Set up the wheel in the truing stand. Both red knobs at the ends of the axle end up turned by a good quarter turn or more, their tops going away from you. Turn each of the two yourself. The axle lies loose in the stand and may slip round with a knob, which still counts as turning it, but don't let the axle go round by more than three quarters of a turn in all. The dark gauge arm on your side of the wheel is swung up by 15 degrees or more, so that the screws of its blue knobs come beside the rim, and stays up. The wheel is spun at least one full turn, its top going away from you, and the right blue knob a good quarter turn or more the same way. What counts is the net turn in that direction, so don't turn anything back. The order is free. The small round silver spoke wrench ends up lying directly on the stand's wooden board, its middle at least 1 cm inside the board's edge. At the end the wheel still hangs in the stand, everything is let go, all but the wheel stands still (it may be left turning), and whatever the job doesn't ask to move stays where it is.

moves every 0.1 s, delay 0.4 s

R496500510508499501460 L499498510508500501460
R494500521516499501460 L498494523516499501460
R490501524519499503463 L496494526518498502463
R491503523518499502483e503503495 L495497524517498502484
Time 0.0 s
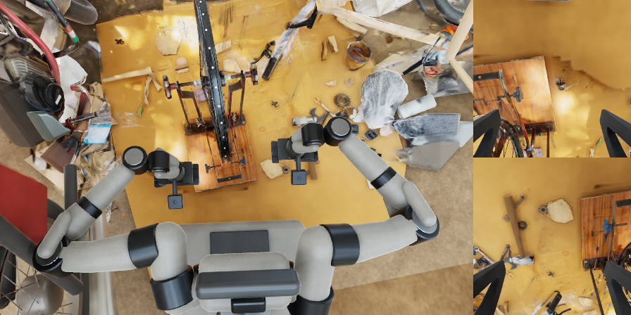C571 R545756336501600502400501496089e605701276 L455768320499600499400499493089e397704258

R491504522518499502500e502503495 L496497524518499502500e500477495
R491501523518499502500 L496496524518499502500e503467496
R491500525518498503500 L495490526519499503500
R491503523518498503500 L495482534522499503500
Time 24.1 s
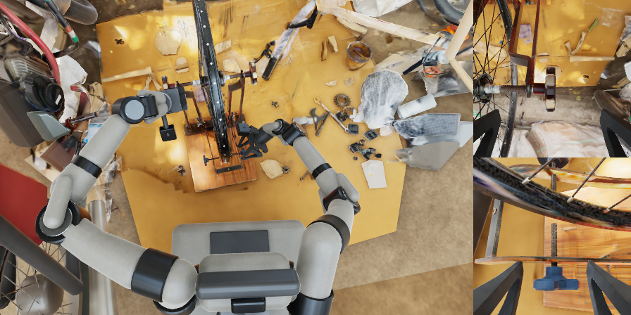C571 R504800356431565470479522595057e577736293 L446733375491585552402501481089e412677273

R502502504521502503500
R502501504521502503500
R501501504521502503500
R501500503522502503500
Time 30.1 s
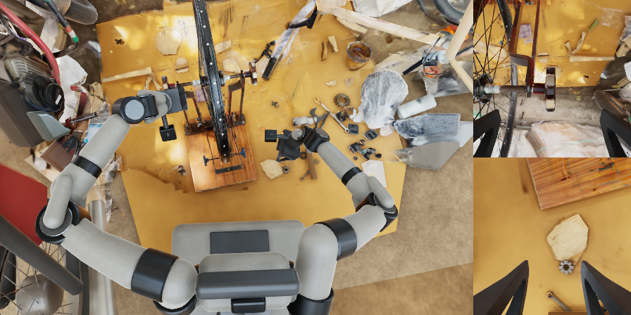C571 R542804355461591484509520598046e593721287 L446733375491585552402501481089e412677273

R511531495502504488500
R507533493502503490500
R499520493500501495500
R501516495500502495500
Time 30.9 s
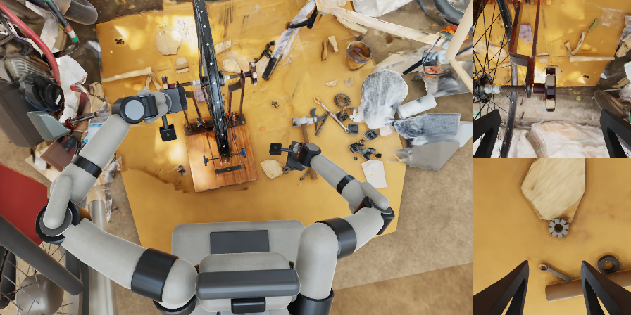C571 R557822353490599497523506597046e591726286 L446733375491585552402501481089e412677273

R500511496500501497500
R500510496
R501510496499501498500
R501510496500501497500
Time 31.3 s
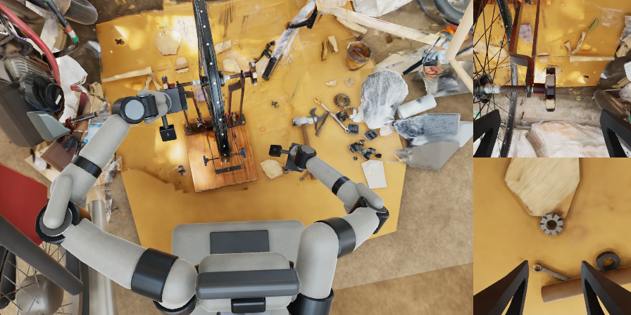C571 R558826353496600499526501597046e589728286 L446733375491585552402501481089e412677273

R500509496
R499507495
R500505495
R500504496
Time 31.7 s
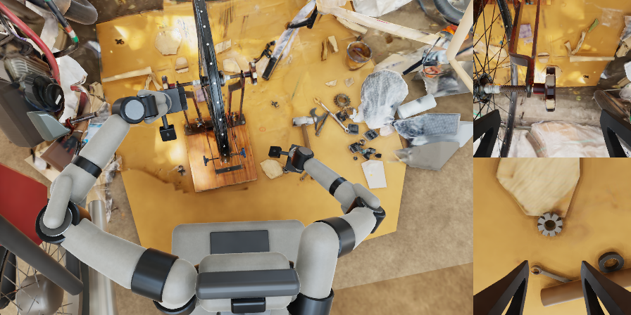C571 R559829353500600501527500596046e588730287 L446733375491585552402501481089e412677273

R499504496
R500503497
R499503496
R499503497
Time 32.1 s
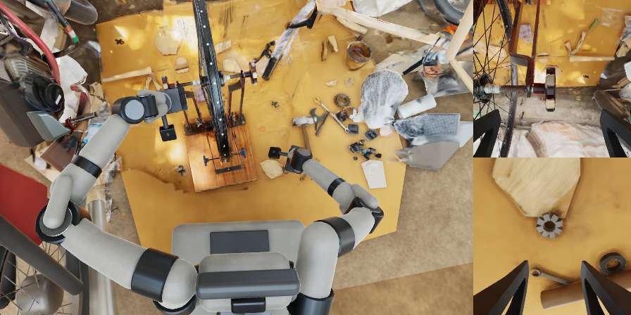C571 R559830352500600501527499596046e588731287 L446733375491585552402501481089e412677273

R499502498
hold
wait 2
R495508501
R491515501
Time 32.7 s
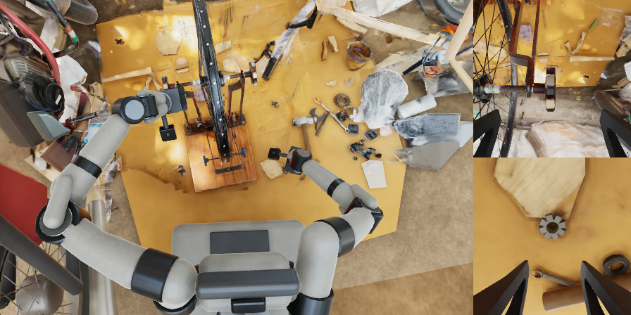C571 R559831352500600500527500596046e587732287 L446733375491585552402501481089e412677273

R487517501
R489509502
R496506504
R499507504
R499508503
R497508501
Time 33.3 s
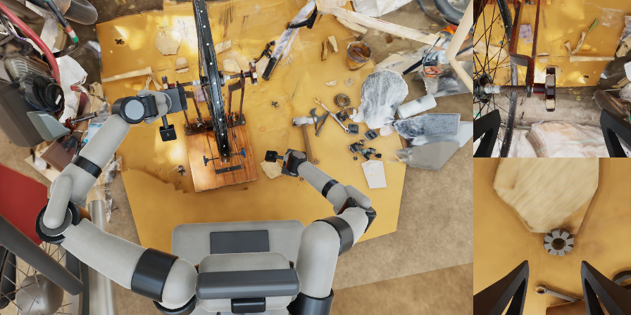C571 R555837351500600499527501596046e584735288 L446733375491585552402501481089e412677273

R497506503
R499505503
R499505503
R498505502
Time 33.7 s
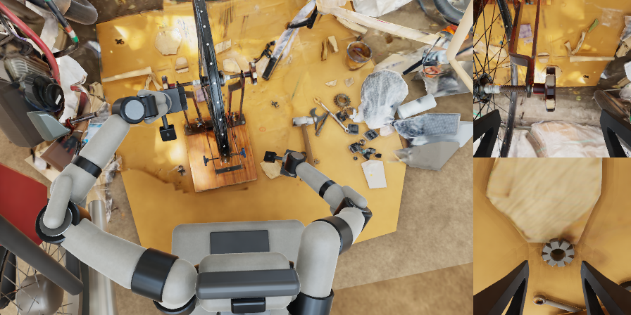C571 R555840351501600499527501596046e582737288 L446733375491585552402501481089e412677273

R498503502501500500470
R499500502501500500470
R500499503500500500483
R500499502500501500490
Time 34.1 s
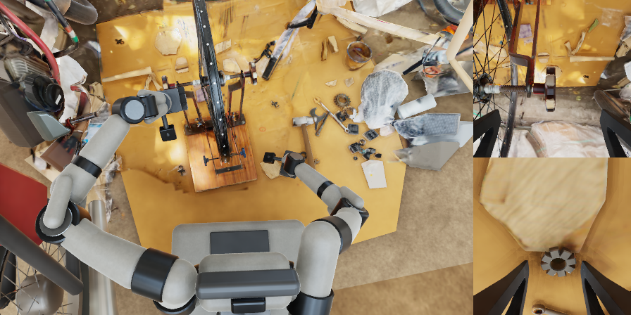C571 R555843351501600499527501596046e580738288 L446733375491585552402501481089e412677273

R500499502500501500490
R500499501500500500490
hold
hold
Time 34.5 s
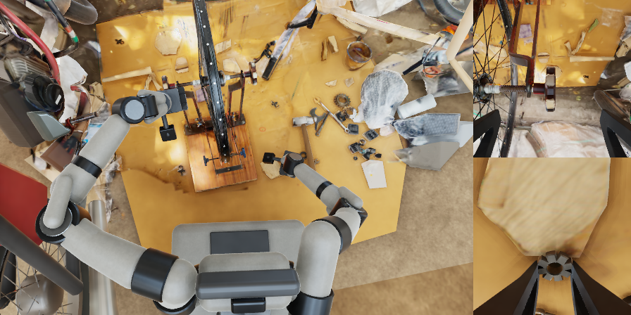C571 R555843352501600500527500596027e580739288 L446733375491585552402501481089e412677273

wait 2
R500492500500493500490
R499484500500485500490
R495482500500480500490
R500485499499481498490
R494492496498481498490
R486496495498481499490
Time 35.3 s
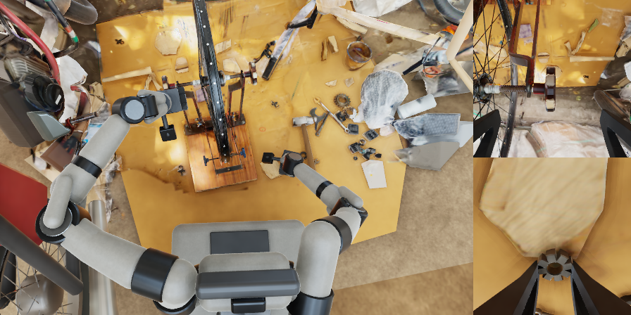C571 R552840352500600501517499599027e581737288 L446733375491585552402501481089e412677273

R483498495498481499490
R482499495498481499490
R482500496498481499490
R481500496498481499490
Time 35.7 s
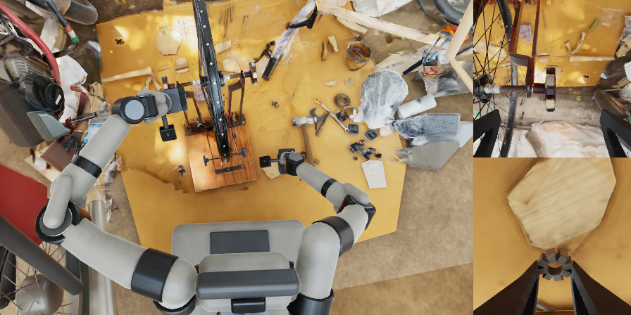C571 R550836353502600503490497599027e583732289 L446733375491585552402501481089e412677273

R482500495498481499490
R483501495498481498490
R483501495498481498490
R482500495498481498490
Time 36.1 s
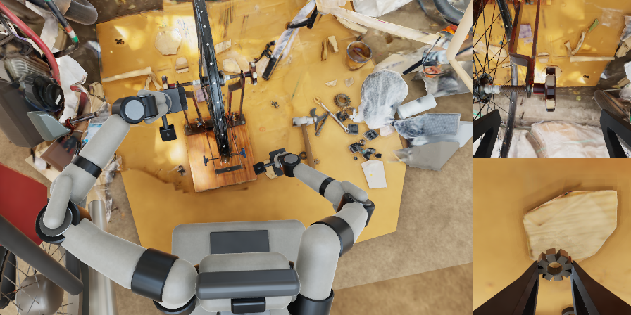C571 R543836352502600504464497593027e582731291 L446733375491585552402501481089e412677273

R483500496498481498490
R484501496498481498490
R484501496499481497490
R484501495499481497490
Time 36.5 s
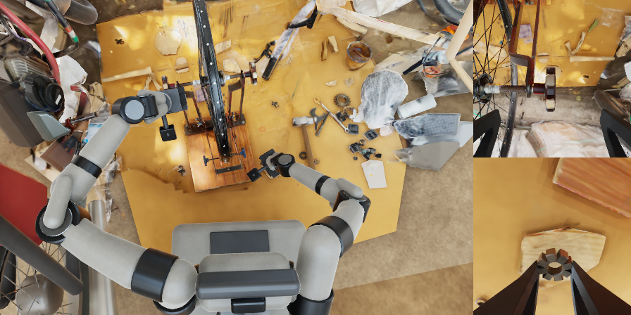C571 R535836351502600505440497580027e579730293 L446733375491585552402501481089e412677273

R483500496499481498490
R483500498499481498490
R483500498500482499490
R484500498500484499490
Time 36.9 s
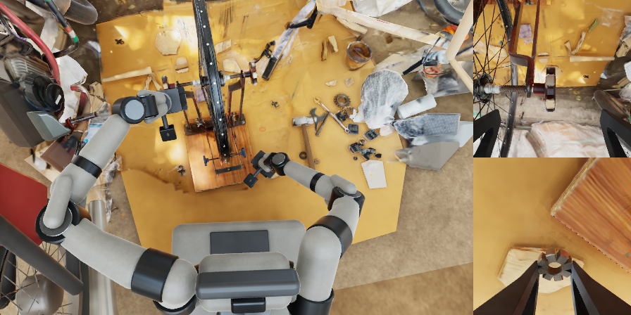C571 R528836350502600505421499561027e575729296 L446733375491585552402501481089e412677273

R487500499500488500490
R491503500500492500490
R493505499500495501490
R493506498500496501490
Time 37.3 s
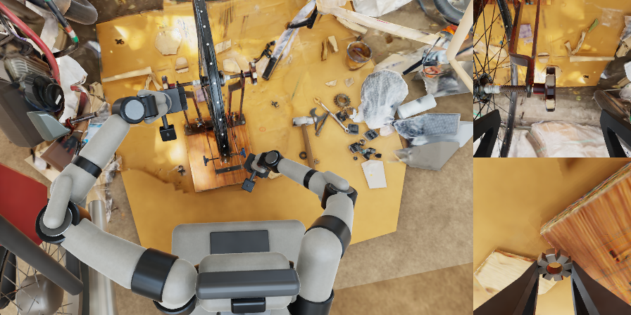C571 R522836349504600505408501540027e571729298 L446733375491585552402501481089e412677273

R493506498500496501490
R493506497500496501490
R493506497499496501490
R495505497499497501490
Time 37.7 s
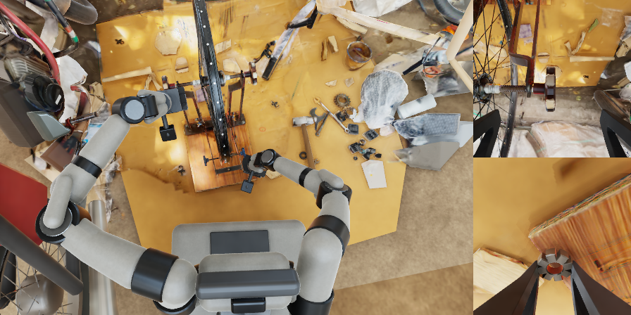C571 R520837349504600506405502532027e567730299 L446733375491585552402501481089e412677273

R496503498
R496502498
R497502498
R497502497
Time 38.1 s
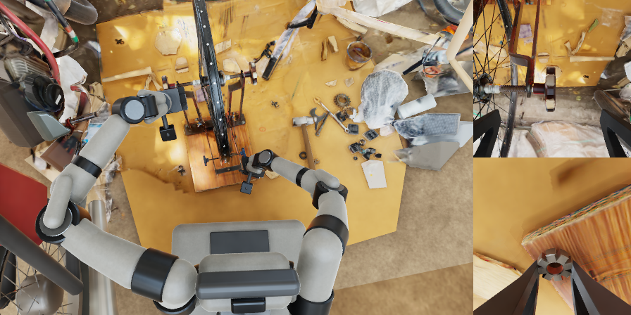C571 R518839349504600506404502528027e565731299 L446733375491585552402501481089e412677273

R497502497
R497502498
R498502497
R498502497
R498502498500499501520
R498502498500499501520
R498502498500500500516
R500500500
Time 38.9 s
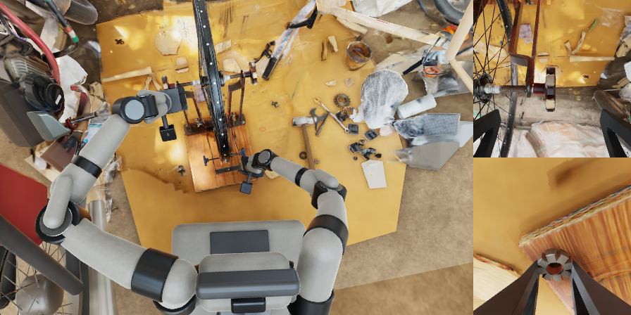C571 R518839349504600506404502528027e565731300 L446733375491585552402501481089e412677273

R500500500
hold
hold
R501490496
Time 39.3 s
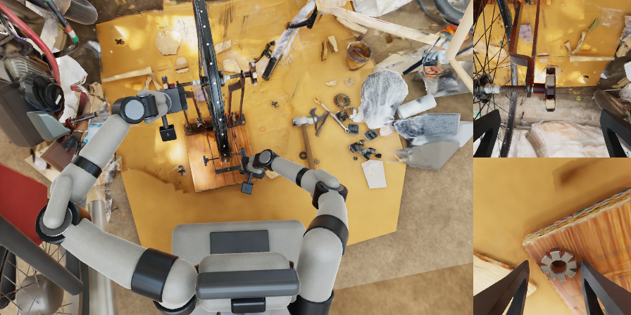C571 R519839349503600506404502527046e566730299 L446733375491585552402501481089e412677273

R502480493
R514469481506498499500
R534465473512497495500
R537464467513496494513
R529460475515496496513
R510455488518495497508
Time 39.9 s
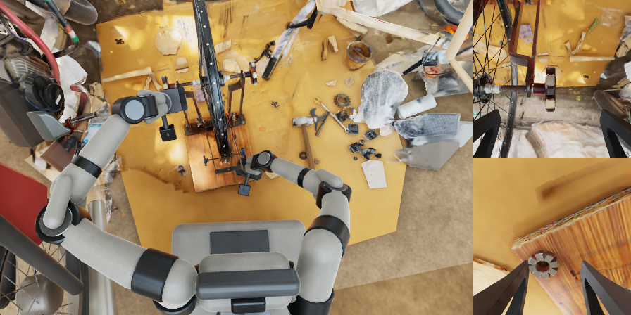C571 R515832345498599511403496525046e572726297 L446733375491585552402501481089e412677273

R500457495519495497500
R492458495519494497500
R494459494518495496500
R495459496518495496500
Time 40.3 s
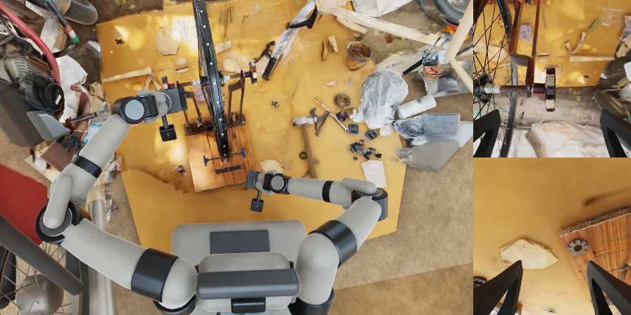C571 R525817333501595531402495517059e587713291 L446733375491585552402501481089e412677273

R493459497518495496500e506488492
R489460497518496497500e503492495
R488462497518496497500
R483463498518496497500
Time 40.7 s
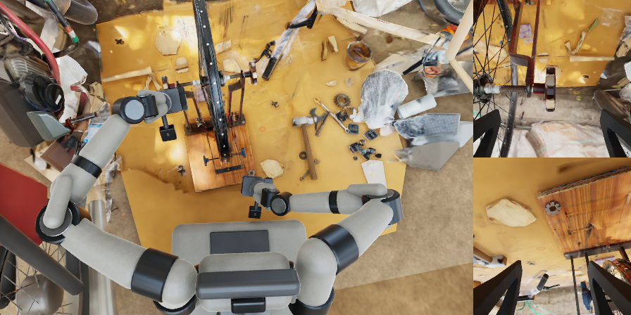C571 R517800330495583555400491503059e591706288 L446733375491585552402501481089e412677273

R477460502518496497500
R469461502518495498500
R468464503518495498500
R467465504518495498500
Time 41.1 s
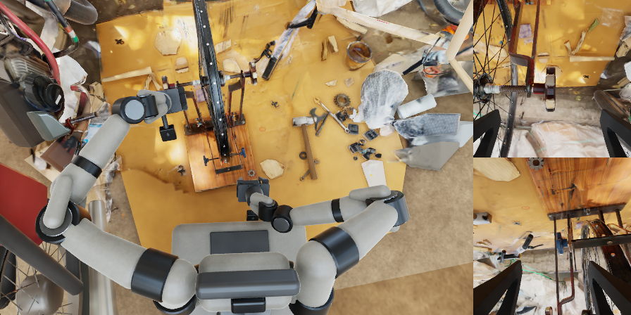C571 R512785329491566574400494493059e590703287 L446733375491585552402501481089e412677273

R468465505519495498500
R483480503511498498500
R498496501503501498500
R506502501500502498500
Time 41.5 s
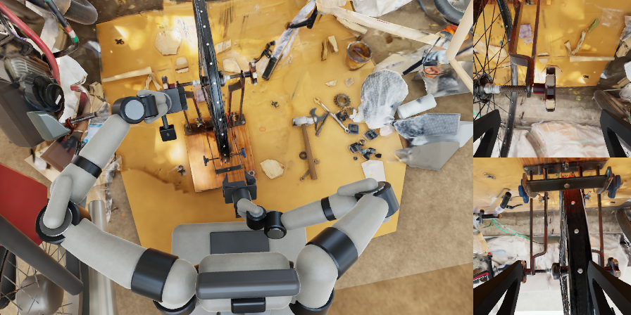C571 R497769329482545588402496482059e584703292 L446733375491585552402501481089e412677273

R508502502500503498500
R508502502500503498500
R508501502500503498500
R506501502
